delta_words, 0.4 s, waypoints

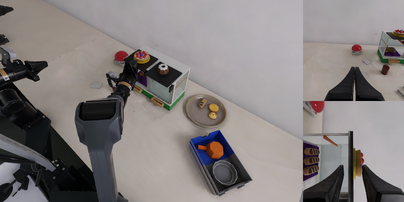R -78 499 607, 24 0 97, 1 -100 0, 34. L -459 456 566, 60 23 77, 79 1 -62, 0. Camera 698, 0 78 63, 100 0 0

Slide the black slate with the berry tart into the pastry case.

R right 1 tipaway 0 close 34 L right 0 tipaway 0
